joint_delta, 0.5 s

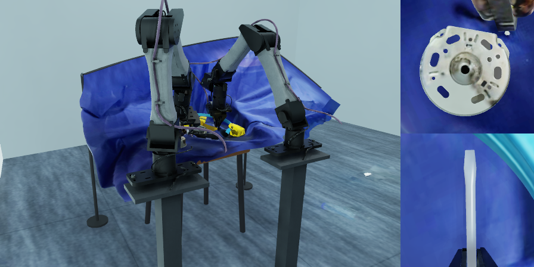R joints 8 121 78 -35 5 21, 426 -183 19, 22 -6 -97, -23 -97 1, 6. L joints -37 83 37 -15 -13 -22, 275 72 70, 51 -10 -85, -19 -98 0, 90. Camera -790 529 421, 85 -44 -30, -46 -89 0

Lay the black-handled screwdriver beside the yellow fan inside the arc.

R500500500508502498517 L503510500512501503500
